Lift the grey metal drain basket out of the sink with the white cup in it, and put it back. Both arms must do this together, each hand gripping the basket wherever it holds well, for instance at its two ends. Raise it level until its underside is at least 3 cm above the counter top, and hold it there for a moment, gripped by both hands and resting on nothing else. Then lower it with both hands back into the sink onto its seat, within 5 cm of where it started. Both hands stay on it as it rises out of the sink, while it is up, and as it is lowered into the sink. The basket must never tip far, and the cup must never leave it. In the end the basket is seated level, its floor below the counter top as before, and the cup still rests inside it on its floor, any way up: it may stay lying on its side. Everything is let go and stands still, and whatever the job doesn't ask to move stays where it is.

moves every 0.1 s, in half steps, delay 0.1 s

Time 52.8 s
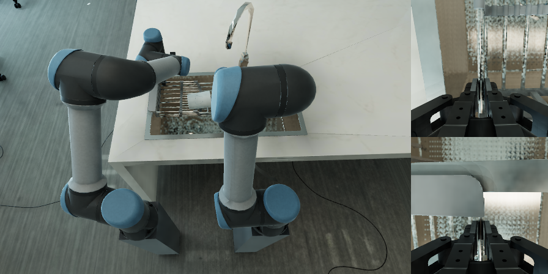C561 R515756424500599513501513401007 L443753470500600501501501400007

R499512494 L501522494
R499510494 L501520494
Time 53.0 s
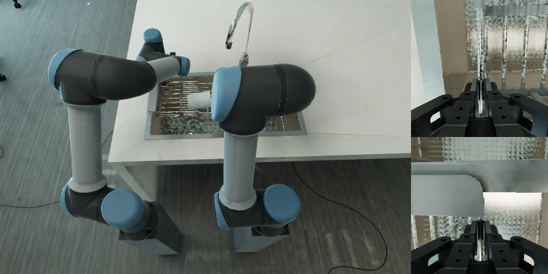C561 R515757424500599513501513401007 L443753470500600501501501400007

R499508494 L501518494
R499508494 L501518494
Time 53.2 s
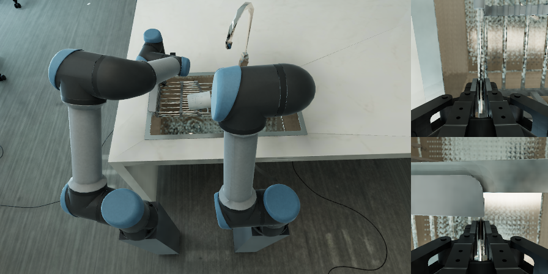C561 R515757424500599513501513401007 L443754470500600501501501400007

R499508494 L501516494
R499508494 L501516494
R499506494 L501516494
R499506494 L501516494
R499506494498498500519 L501516494496500501517
R499506494498498500519 L501516494496500501517
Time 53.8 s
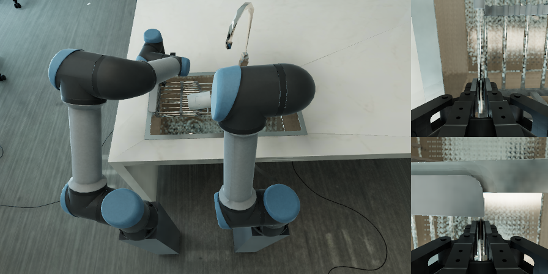C561 R515757424500599513501513401007 L443754470500600501501501400007

R499506494498498500519 L501516494496500501517
R499506494498498500519 L501514494498502500517
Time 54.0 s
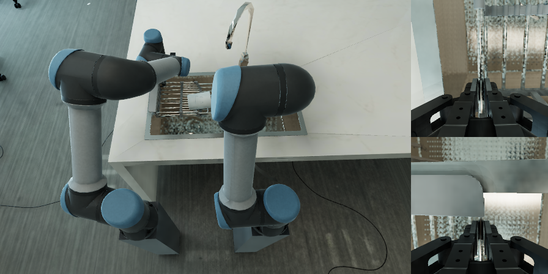C561 R515757424500599513502513401012 L443754470500600501501501400017

R499506494498500500514 L499514494498500500507
R499506494 L499514496
